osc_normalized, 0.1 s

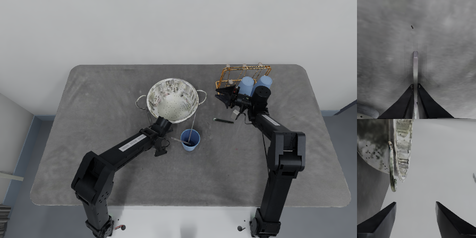R 546 -168 151, 39 92 -6, -2 8 100, 43. L 400 132 14, 45 15 -88, -32 95 0, 3. Camera 65 6 870, 44 1 -90, 0 -100 -1

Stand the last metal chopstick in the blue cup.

[0.000, 0.000, 0.000, 0.000, 0.000, 0.000, 0.15, 0.000, 0.002, 0.001, 0.000, 0.000, 0.000, 1.00]
